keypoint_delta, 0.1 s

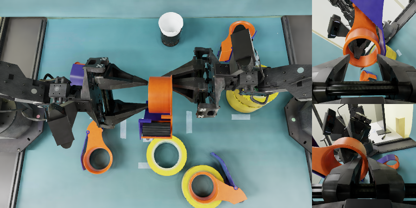R 7 428 173, -100 0 2, 2 21 98, 6. L -49 424 141, 100 -1 -3, -1 80 -60, 51. Camera 679, -4 96 28, 100 4 0

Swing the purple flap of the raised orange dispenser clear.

R500498499499500504499498492 L501499497501498495499491500
